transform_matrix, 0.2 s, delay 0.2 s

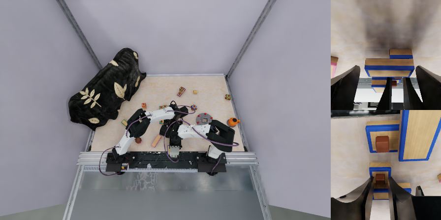R 125 -68 29, -5 1 -100, 4 100 0, 22. L 164 -51 31, -15 2 -99, -5 -100 -1, 84. Camera -150 -21 979, 48 2 -88, 1 -100 -2
right matrix: -0.998 0.039 -0.050 0.125 0.039 0.999 0.006 -0.068 0.050 0.004 -0.999 0.029; gripper: 0.022
left matrix: 0.987 -0.049 -0.153 0.164 -0.047 -0.999 0.020 -0.051 -0.154 -0.013 -0.988 0.031; gripper: 0.084

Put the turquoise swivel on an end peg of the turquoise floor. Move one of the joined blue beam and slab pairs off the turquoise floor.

right matrix: -0.999 0.039 -0.023 0.130 0.039 0.999 -0.003 -0.069 0.023 -0.004 -1.000 0.028
left matrix: 0.988 -0.049 -0.145 0.166 -0.048 -0.999 0.013 -0.053 -0.145 -0.006 -0.989 0.031; gripper: 0.066
